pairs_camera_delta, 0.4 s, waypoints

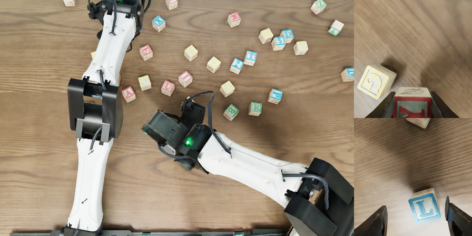R 5 48 864, -9 -8 99, 94 34 11, 52. L -191 -219 954, -44 5 90, 68 -63 37, 30. Camera 900, 3 -32 -95

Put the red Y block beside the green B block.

R: position x=+25 y=-29 z=-11 rotation rx=-4.7 ry=-1.5 rz=+38.1 grip=+3 | L: position x=+8 y=-9 z=-22 rotation rx=-21.0 ry=+2.6 rz=+50.1 grip=-15
